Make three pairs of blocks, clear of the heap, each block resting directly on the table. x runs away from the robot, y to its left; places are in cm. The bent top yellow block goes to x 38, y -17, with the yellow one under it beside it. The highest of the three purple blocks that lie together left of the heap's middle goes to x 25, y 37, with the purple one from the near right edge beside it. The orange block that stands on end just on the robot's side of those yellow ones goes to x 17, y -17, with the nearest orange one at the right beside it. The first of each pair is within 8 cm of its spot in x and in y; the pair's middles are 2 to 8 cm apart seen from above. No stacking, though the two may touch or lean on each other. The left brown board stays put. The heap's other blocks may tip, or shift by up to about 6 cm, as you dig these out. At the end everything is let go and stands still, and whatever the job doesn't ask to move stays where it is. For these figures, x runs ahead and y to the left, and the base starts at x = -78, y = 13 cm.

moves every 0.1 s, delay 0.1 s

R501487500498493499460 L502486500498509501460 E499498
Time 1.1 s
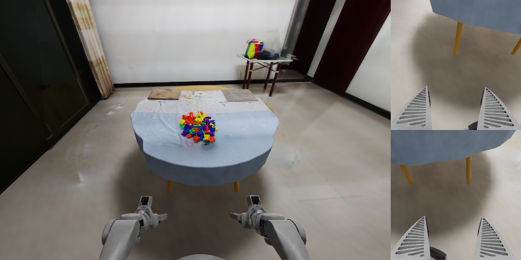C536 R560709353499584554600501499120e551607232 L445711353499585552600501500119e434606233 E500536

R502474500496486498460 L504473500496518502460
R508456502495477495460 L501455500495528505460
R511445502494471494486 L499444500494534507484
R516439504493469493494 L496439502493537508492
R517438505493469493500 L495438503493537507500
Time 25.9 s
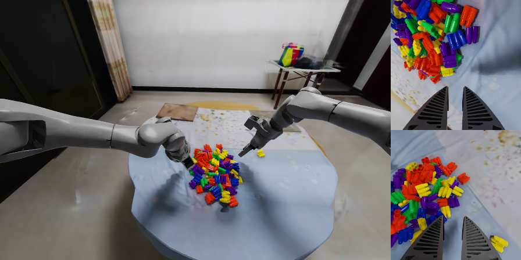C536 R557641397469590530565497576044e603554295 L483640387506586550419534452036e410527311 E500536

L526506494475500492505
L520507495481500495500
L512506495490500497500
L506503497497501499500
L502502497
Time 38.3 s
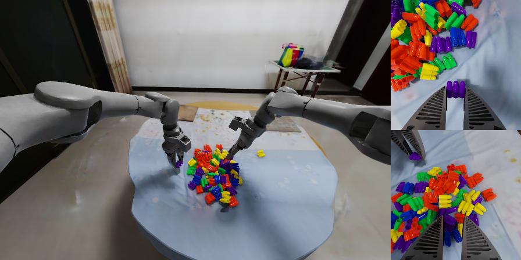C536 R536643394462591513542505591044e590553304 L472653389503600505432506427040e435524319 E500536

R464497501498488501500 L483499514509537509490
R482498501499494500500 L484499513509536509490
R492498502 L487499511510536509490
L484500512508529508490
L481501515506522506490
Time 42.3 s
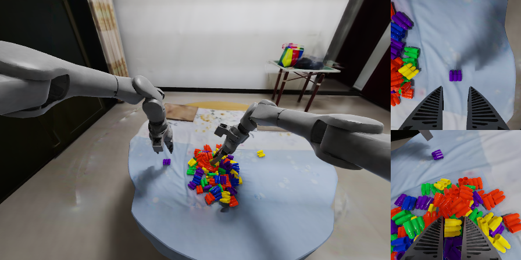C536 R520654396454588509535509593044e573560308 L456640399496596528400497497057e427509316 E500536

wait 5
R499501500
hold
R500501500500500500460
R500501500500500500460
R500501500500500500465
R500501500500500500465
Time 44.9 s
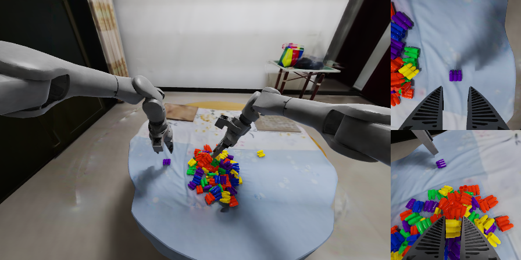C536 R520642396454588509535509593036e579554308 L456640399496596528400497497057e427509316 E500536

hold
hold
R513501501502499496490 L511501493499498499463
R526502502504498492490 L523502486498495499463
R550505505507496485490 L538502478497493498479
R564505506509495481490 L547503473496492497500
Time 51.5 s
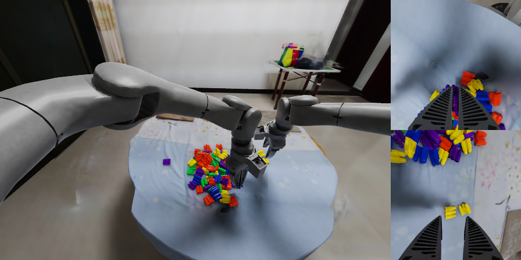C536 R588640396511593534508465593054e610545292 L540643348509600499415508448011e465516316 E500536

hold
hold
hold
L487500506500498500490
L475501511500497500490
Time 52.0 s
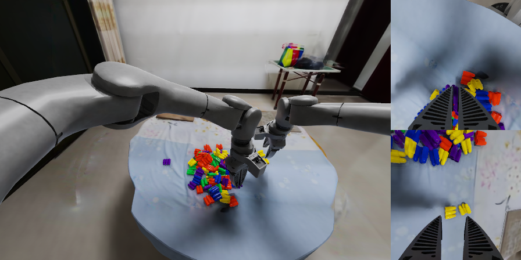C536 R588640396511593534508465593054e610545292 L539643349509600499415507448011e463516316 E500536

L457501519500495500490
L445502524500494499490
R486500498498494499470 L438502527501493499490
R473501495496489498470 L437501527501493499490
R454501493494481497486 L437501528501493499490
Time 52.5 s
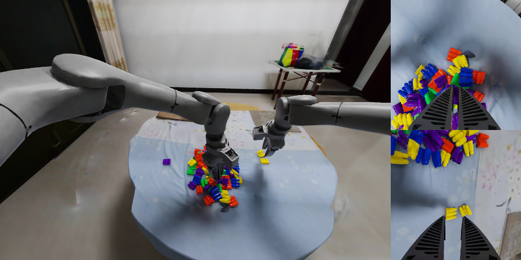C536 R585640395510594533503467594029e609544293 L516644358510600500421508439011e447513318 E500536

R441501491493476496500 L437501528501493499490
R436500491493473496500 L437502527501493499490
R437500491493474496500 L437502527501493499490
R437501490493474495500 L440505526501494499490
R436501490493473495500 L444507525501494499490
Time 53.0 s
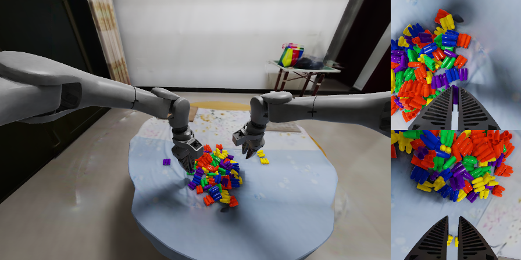C536 R557641391505597524464479591023e600542301 L486644371511599503429510430011e428512317 E500536

R436501489493473495500 L451515521500497500490
R438501490493474495500 L456521517
R449502491494479496500 L468523511
R461502493496484497500e469491514 L477522507
R480502496498491498500e483488508 L487519503
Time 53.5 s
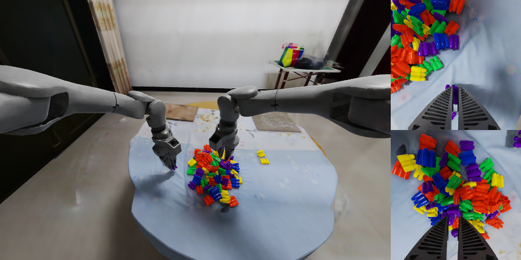C536 R530641386505599514430493571023e583540311 L466651381512599504432510427011e422517316 E500536

R490497500500496500500 L493516500
R497498501 L498510499
R498501498 L499505499
R499502498 L499503500500501500520
R499502498 L499502500500501500520
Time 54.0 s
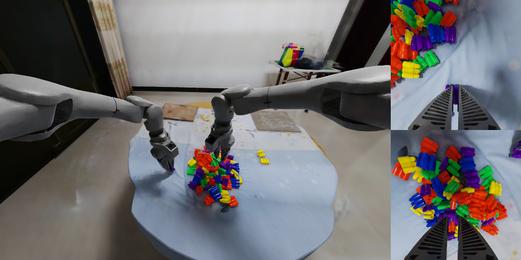C536 R527641386505599514426494567023e579538313 L464655381512599503432510427011e423521316 E500536

R499501498 L499502499500501500518
L500501499500501500505
L500501499
hold
hold
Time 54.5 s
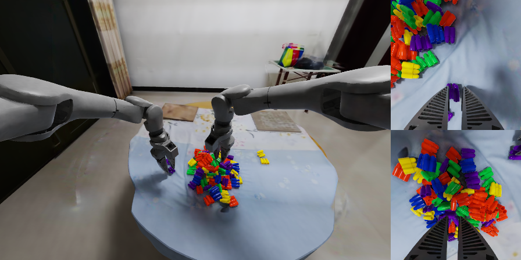C536 R526641385505599514426494567023e579538313 L464656381512599503432510428029e423521316 E500536

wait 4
R502512502499502500500 L499492500
R503523503 L498484500
R502528500 L497476500
R501525499500501500500 L497474501
R499518498e495502501 L498470502
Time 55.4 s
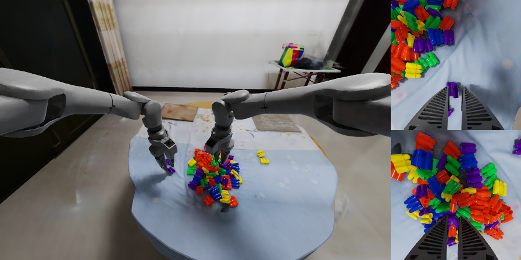C536 R527648387504599513427494568023e577541313 L463650381512599503431510428029e421517315 E500536

R498514496e495498502 L498468502
R494505497 L500478502
R493503496 L501490502
R493504494 L501497501
R493505493 L501498501
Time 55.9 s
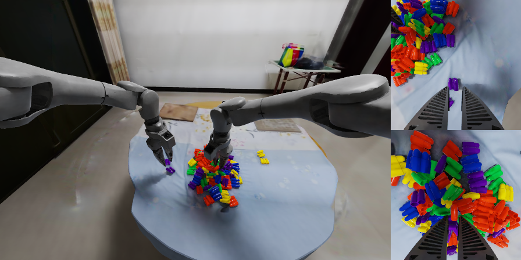C536 R525653385505599514428494569023e576541313 L462641381511599503431510428029e418512314 E500536

R496504495 L501498501
R499503497e497497502 L501498501
R500503498e497497501 L501498501
R498499501
hold
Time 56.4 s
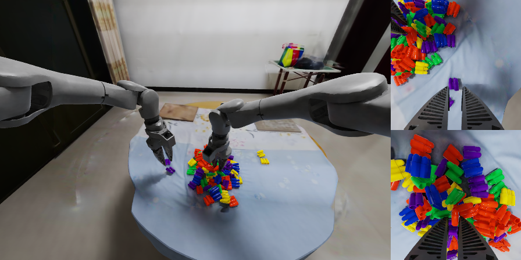C536 R524654383505599513428494569023e576541313 L462641381512599503432510428029e418512314 E500536

hold
hold
R499500501500500500477
R500500501500500500477
R500500500499500500489
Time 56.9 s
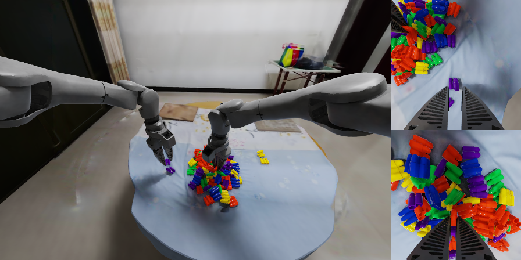C536 R524654383505599514428494569013e576541313 L462641381512599503432510428029e418511314 E500536

R500500500499500500489
R499501499500500500489
R499495499
R501487500
R502476502
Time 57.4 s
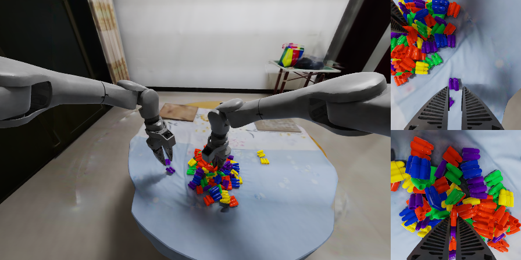C536 R524653382505599513427494568013e576540314 L462641381512599503432510428029e418511314 E500536

R501469502
R501468503
R501469504
R501481503e501482502
R501492503e499488502
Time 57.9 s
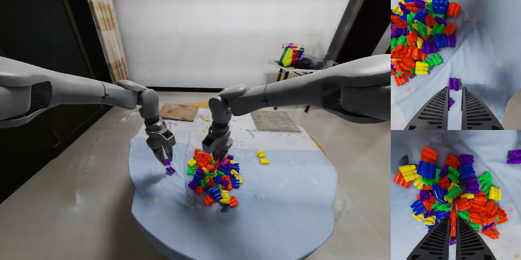C536 R524640382505599513428494569013e578533314 L462641381512599503432510428029e418511314 E500536

R501497503
R500499502
hold
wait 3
R513500497501496503490
R525501494503493506490
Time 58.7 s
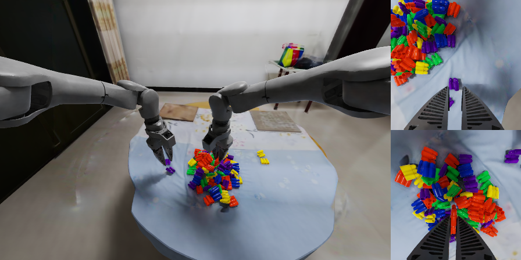C536 R524639383504599514427493568013e581530313 L462641381512599503432510428029e418511314 E500536

R547501490506489510490
R559500487508486513490
R566500484508486514490
R566499484508486515490
R566500484508486515490
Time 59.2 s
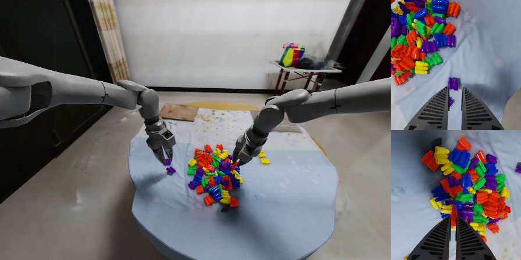C536 R547641376480595523417471547013e610528294 L462641381512599503432510428029e418511314 E500536

R568501483508486514490
R565505483508486514490e519520462
R563509481507486514490e509521478
R556522478502492507490
R550527480499498502490
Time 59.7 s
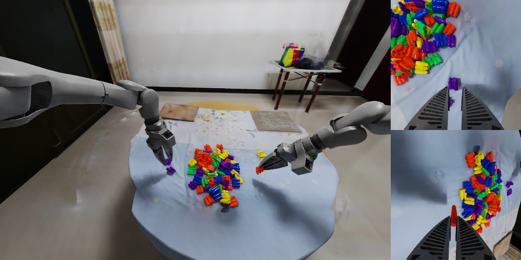C536 R576641370452583529418446519013e622535275 L462641381512599503432510428029e418511314 E500536

R535525488
R523525491
R512522493
R508518496
R504511497
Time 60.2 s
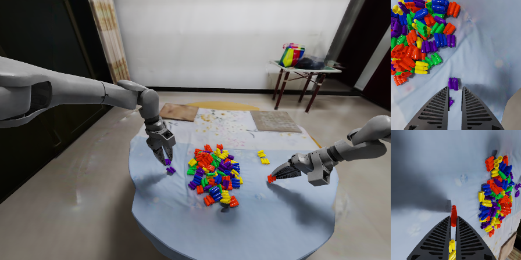C536 R588650366450582528419444519013e622539275 L462641381512599503432510428029e418511314 E500536

R503507497
R503505498500499499520
R503505498500499499520
R503505498500500499518
R501503498
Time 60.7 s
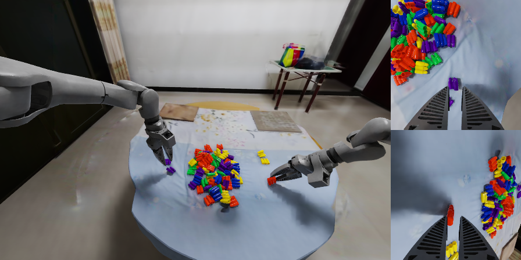C536 R589652366450582528419445519030e622539275 L462641381512599503432510428029e418511314 E500536

R501502498
hold
hold
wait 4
R505493498
R509486495
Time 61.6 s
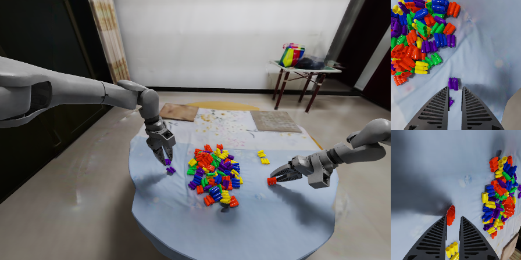C536 R590652365451582528419445519031e622539274 L462641381512599503432510428029e418511314 E500536

R508481492499500500517
R504480489499501500517
R484487487490512498510
R464493486481522498500
R444495481476527498500
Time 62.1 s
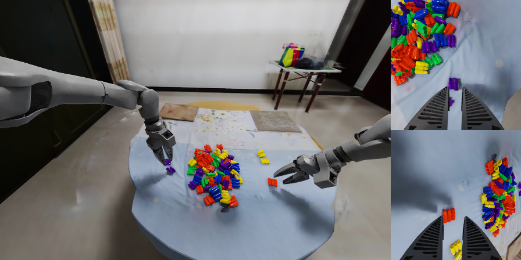C536 R590647359455585525420448530047e624536270 L462641381512599503432510428029e418511314 E500536

R436495477473529497500
R430495473471531496500
R429496471471531496500
R433497472473528496500
R439498477475526496500
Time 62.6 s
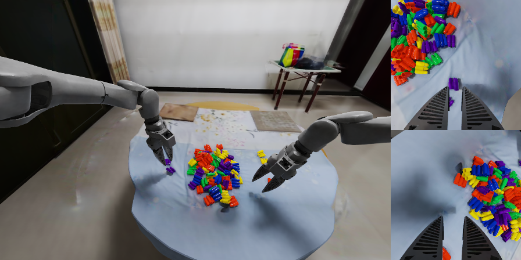C536 R561647350466594506446476581047e623533274 L462641381512599503432510428029e418511314 E500536

R452498486482519497500
R465501487486514497500
R481500493493507498500
R492499499
R497499500
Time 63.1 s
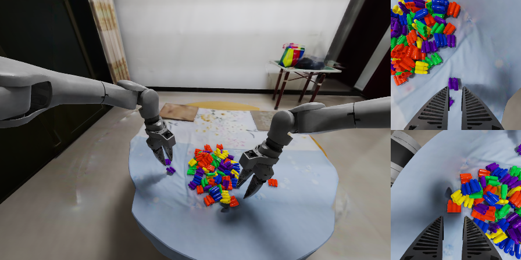C536 R544647344470595491470500595047e615531288 L462641381512599503432510428029e418511314 E500536

R497498501
R497498501
R498499501
hold
hold
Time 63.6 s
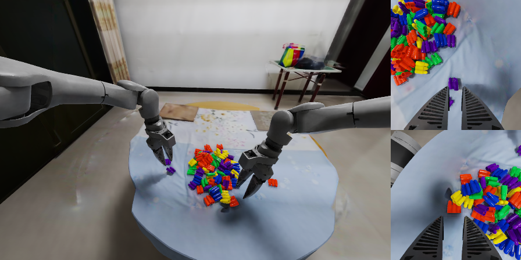C536 R544647344470595491469500595047e614531289 L462641381512599503432510428029e418511314 E500536

R495508499502500495500
R491517497503501490500
R490523494503500490500
R492525494502500493500
R495521495500500496500
R497517496
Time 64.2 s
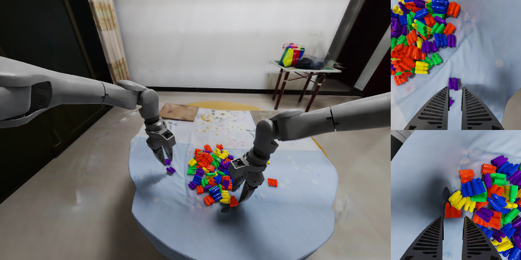C536 R540655343481598495471499596047e609531295 L462641381512599503432510428029e418511314 E500536

R498512500
R498511499
R499506500
R500503500
R500501501501500500460
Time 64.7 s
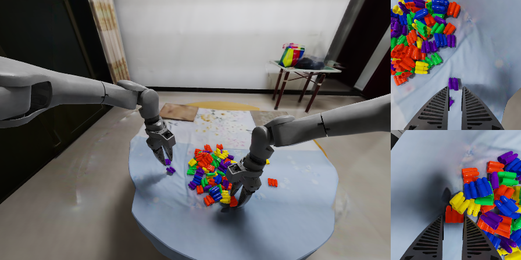C536 R539660342483598494471500596047e607534297 L462641381512599503432510428029e418511314 E500536

R500500501501500500460
R501500501500500500464
R502500501500500500464
R500500500500500500464
R505500502
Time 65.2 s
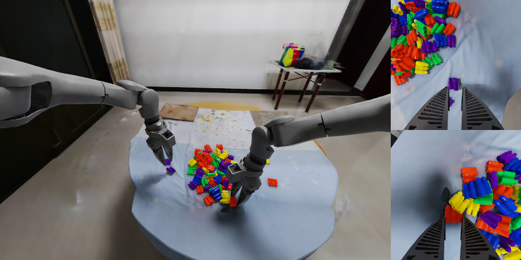C536 R539660342482598495471500596038e608534296 L462641381512599503432510428029e418511314 E500536

R511499505
R515496506
R515491506
R510483505
R505476504e508493493
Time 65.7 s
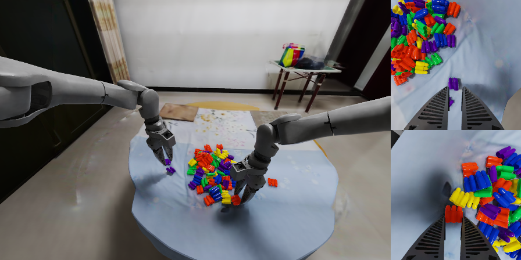C536 R543658343482598494471500596038e610533295 L462641381512599503432510428029e418511314 E500536

R502483503e505497495
R501493503
R501499502
R501499502
R501499503
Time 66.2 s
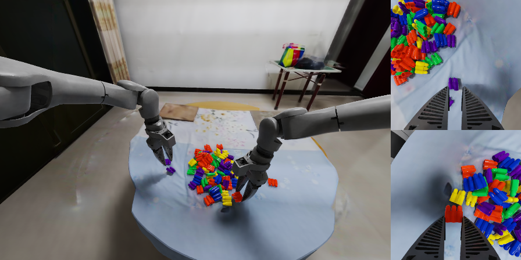C536 R544653343482598494471500596038e611532293 L462641381512599503432510428029e418511314 E500536

R501499503
R501499502
R501499502
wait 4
R513500504
R525500507501500501490
R545500511
R558500514501500502490
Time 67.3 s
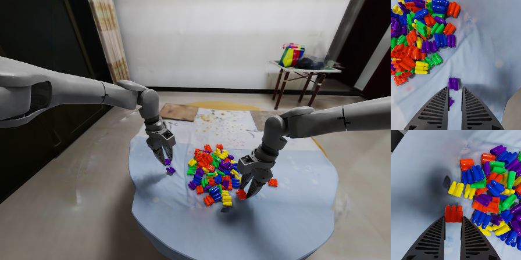C536 R551652346482598495470499596038e614532290 L462641381512599503432510428029e418511314 E500536

R565499518502500502490
R566500517501501503490
R566501516501501503490e509514483
R566503514e505516489
R559509507500500501490
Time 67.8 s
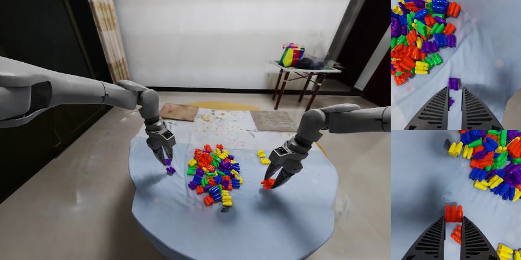C536 R583650356478598499471494595038e619534281 L462641381512599503432510428029e418511314 E500536

R552511507
R538514505
R526516504
R511516500
R502515499
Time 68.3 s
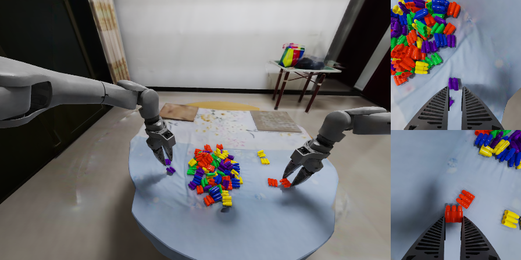C536 R605655360479598500470494595038e617540283 L462641381512599503432510428029e418511314 E500536

R497510498
R496505498
R495502499500500502520
R495502499500500502520
R495502499500500501519
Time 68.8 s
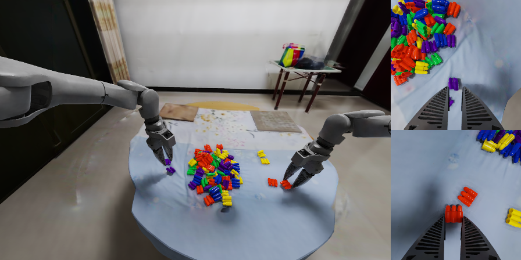C536 R606657360479598499470494595045e616542284 L462641381512599503432510428029e418511314 E500536

R495502499500500501505
R498502499
hold
hold
hold
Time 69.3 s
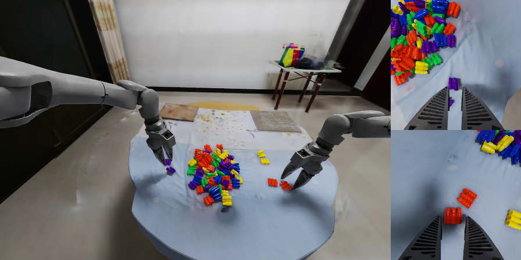C536 R605658360478597500470494595056e616542284 L462641381512599503432510428029e418511314 E500536

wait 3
R502491500
R504482500
R505472502
R506468503
R506464504
R506461504
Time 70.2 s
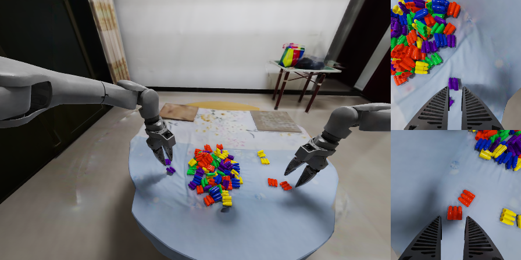C536 R606648359477597499470494595056e618539282 L462641381512599503432510428029e418511314 E500536

R503474505
R502488505
R500496503
R500497503
R501497503
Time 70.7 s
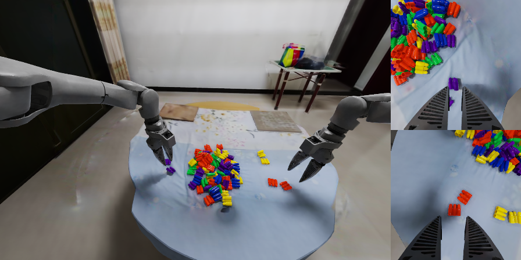C536 R607641359477597499470494595056e620535280 L462641381512599503432510428029e418511314 E500536

R501497503
R500497503
R500498502
hold
hold
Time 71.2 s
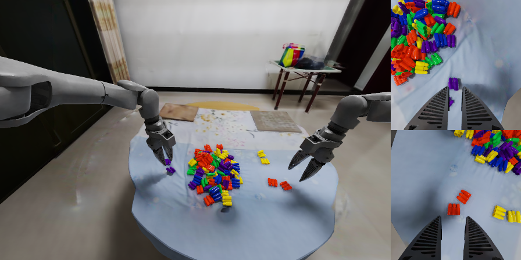C536 R607640360478597499470494595056e620535280 L462641381512599503432510428029e418511314 E500536

hold
hold
hold
hold
hold
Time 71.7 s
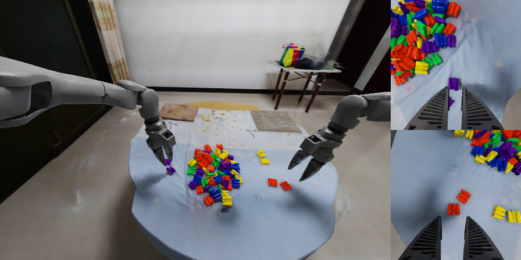C536 R607640360478597499470494595056e620535280 L462641381512599503432510428029e418511314 E500536

hold
hold
hold
hold
hold
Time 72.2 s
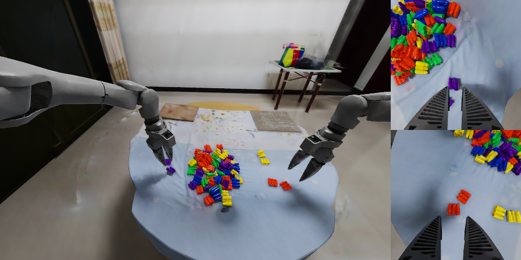C536 R607640360478597499470494595056e620535280 L462641381512599503432510428029e418511314 E500536

done
